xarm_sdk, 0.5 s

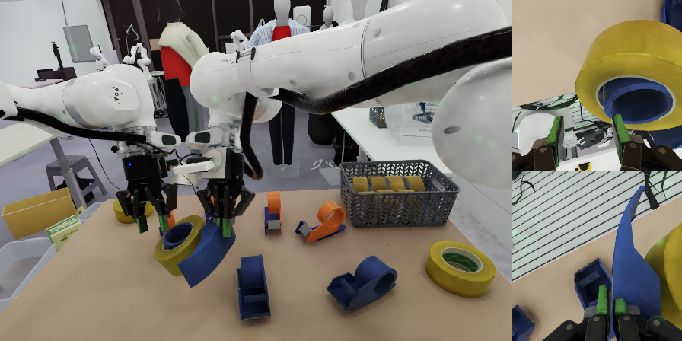R 374 47 197, -55 8 -83, 34 93 -13, 5. L 399 206 191, -38 -10 -92, -15 -97 17, 44. Camera -93 -56 569, 89 5 -45, 2 -100 -7
right.set_servo_cartesian([373.7, 47.0, 197.1, -170.8, -32.4, 155.0])
right.set_gripper_position(47)
left.set_servo_cartesian([398.7, 206.3, 191.2, 169.5, 20.7, -12.2])
left.set_gripper_position(464)

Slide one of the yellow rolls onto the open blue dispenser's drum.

right.set_servo_cartesian([372.1, 46.8, 197.6, -172.3, -33.1, 156.4])
right.set_gripper_position(0)
left.set_servo_cartesian([398.7, 210.8, 212.1, 168.1, 21.1, -13.4])
left.set_gripper_position(514)
